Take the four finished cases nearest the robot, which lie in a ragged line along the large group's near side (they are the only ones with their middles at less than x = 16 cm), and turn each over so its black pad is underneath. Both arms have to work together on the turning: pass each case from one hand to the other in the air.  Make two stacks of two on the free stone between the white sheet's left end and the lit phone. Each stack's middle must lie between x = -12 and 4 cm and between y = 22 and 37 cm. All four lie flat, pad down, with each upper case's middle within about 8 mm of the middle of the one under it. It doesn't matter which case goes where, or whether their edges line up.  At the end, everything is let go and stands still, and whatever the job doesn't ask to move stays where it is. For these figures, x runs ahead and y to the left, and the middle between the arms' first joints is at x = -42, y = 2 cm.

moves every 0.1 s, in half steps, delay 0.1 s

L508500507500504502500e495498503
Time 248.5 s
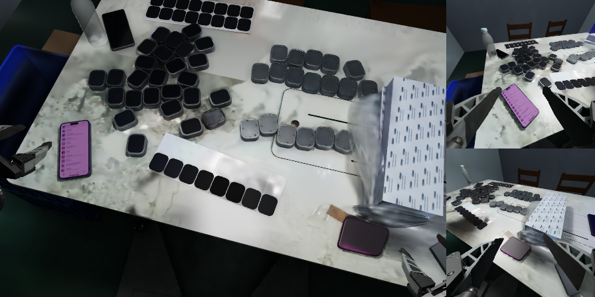C565 R598662278478556580596501526083e553646179 L404661332540557572587500451082e416653223

L525500523501512506500e485496514
L550502540501524514500e469490529
L573506552500536520500e454482543
L584516556500542527500e446474553
L584528549499546533500e440466556
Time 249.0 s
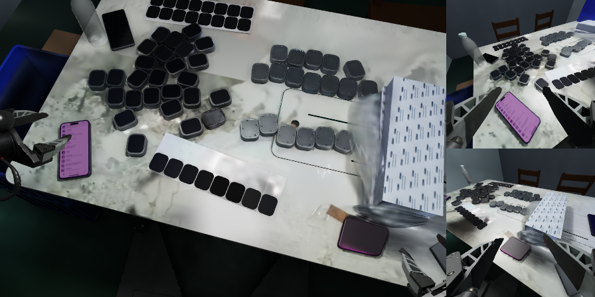C565 R598662278478556580596501526083e553646179 L418664341548563561572511432082e408649230

L575540537496546538500e438458556
L556552523494544540500e440452554
L535558509492542541500e445448549
L514562497492536537500e452450541
L496556493493528532500e460454531
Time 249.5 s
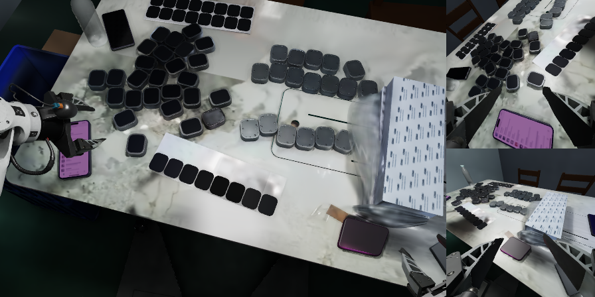C565 R598662278478556580596501526083e553646179 L431678345543582539534525409082e395639242

L488544490493520526500e470462523
L487524495495510515500e483476514
L492508500499504506500e493490506
L497502503
hold
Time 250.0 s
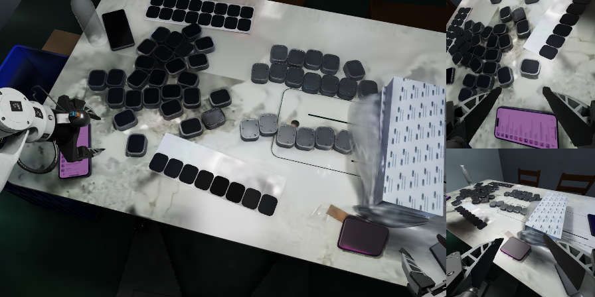C565 R598662278478556580596501526083e553646179 L430684344536588532522525406082e390633246

hold
hold
L504502501e501500506
L521508502496504499500e503498516
L542514503491510496500e507496533
L556518504489514494500e510492547
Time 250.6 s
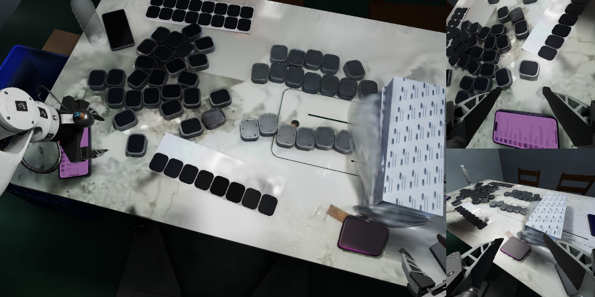C565 R598662278478556580596501526083e553646179 L434687344538588528520522404082e391632249

L560520505487518497500e512488557
L558520504485520499500e513482563
L551518507486518501500e512476567
L537516508484516503500e512470565
L521510510487514507500e513468561
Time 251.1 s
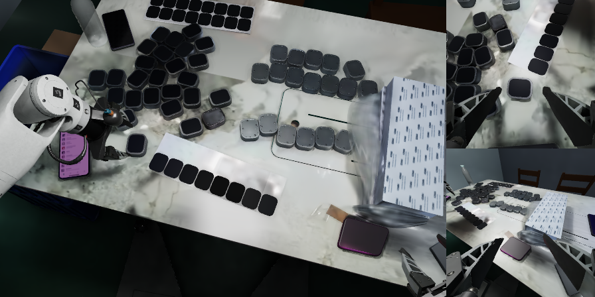C565 R598662278478556580596501526083e553646179 L447693343542590510505509401082e393629261

L507504513490510508500e511466551
L498502511491508508500e507468541
L492500510495506507500e505474532
L493498508497502505500e504484518
L497496505e502492510
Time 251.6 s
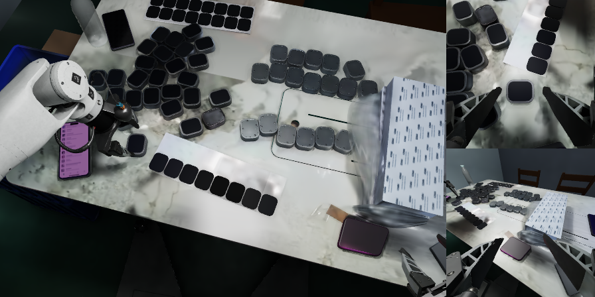C565 R598662278478556580596501526083e553646179 L447695345536593499497500400082e395622272

hold
hold
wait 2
L500506500500500500493
L502514500500500500493
L504516499
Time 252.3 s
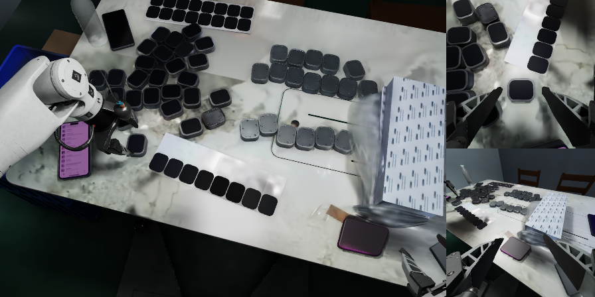C565 R598662278478556580596501526083e553646179 L447696345536593499498500400076e396621273

L503516497
L502516498
L502516498e499492504
L502514498e497490507
L498508502
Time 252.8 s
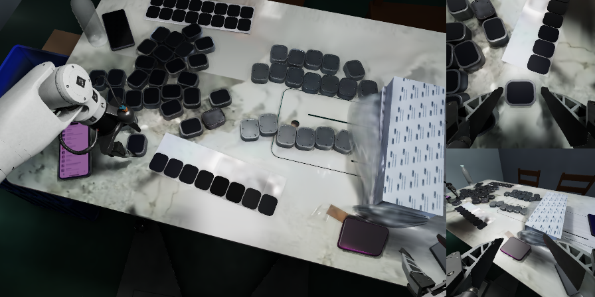C565 R598662278478556580596501526083e553646179 L448700345536593499498499400076e396622273

L498506502
L502508502
L502510502
L504510499
L502512498
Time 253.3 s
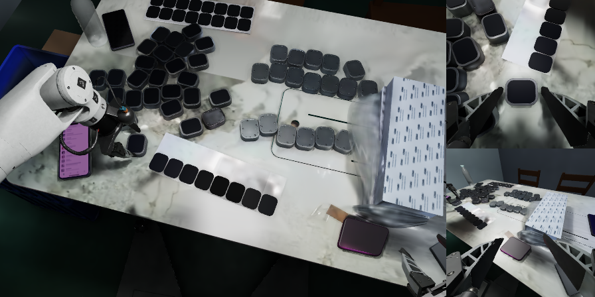C565 R598662278478556580596501526082e553646179 L448701345536593499498500400076e396622274

L502514498
L502514498
L502512500
L502510500
L502508500
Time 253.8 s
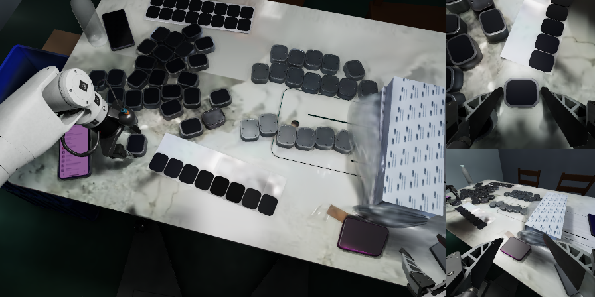C565 R598662278478556580596501526082e553646179 L448703345536593499498500400076e397622274

L502504498e499492504
Le497492503
hold
hold
hold
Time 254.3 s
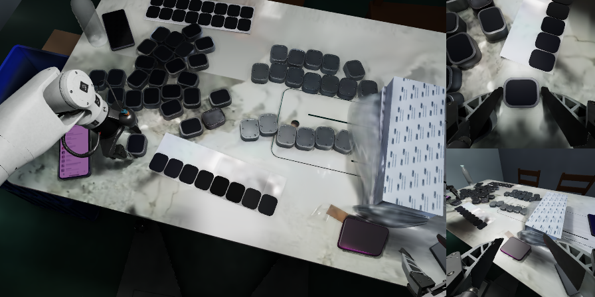C565 R598662278478556580596501526082e553646179 L448704345536593499498500400076e397621274

hold
hold
hold
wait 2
L498500502500500500473
L498500502500500500473
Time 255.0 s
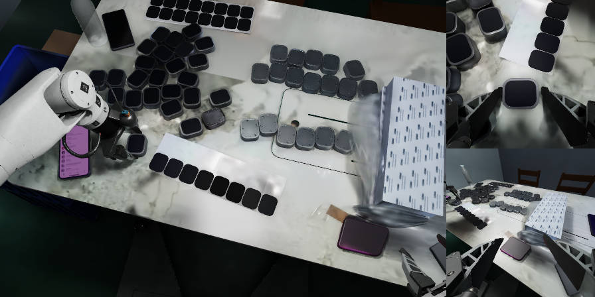C565 R598662278478556580596501526082e553646179 L448704345536593499497500400064e397621274

L500500500500500500485
L502500500500500500489
L500500500500500500489
L500502500500500500489
L500490500
L500478500
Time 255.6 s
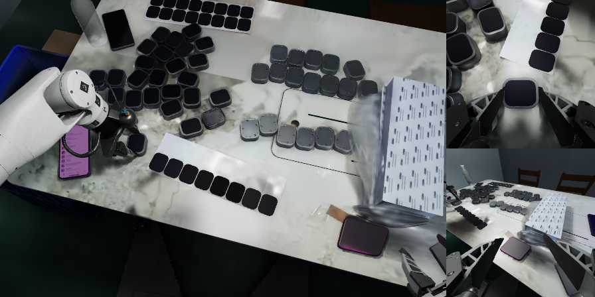C565 R598662278478556580596501526082e553646179 L448704345536593499497500400060e396621274

L498470500
L498470502
L502470500496494489490
L505470497491488475490
L501474494490486472490
